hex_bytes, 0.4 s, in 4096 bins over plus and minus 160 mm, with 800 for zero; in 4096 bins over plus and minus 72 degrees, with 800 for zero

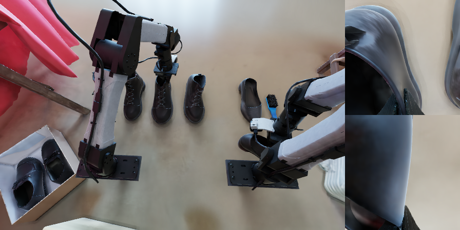R 365 600 181, 4 97 -23, 37 20 91, 4. L -46 588 497, 3 100 -3, 97 -4 -23, 7. Camera 705, -4 89 46, 100 4 0

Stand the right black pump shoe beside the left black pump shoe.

B13B596F183087CA76FFF8057FA8BE800800800FFF
